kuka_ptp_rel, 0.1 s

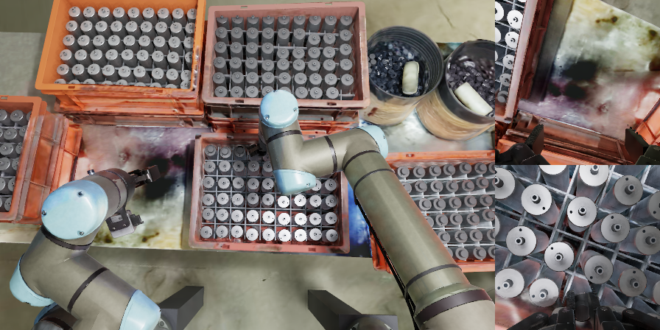R joints 105 -72 102 -121 -90 -6, 516 -30 100, 0 0 -100, -37 93 1, 17. L joints 58 -117 125 -111 -75 -48, 404 296 264, 33 12 -94, -33 94 0, 88. Camera 268 11 1013, 22 3 -97, 2 -100 -2

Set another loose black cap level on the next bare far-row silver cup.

R: PTP_REL {A1 0.02, A2 0.03, A3 0.05, A4 -0.04, A5 -0.04, A6 0.02}
R: GRIP(3.2)
L: GRIP(87.1)
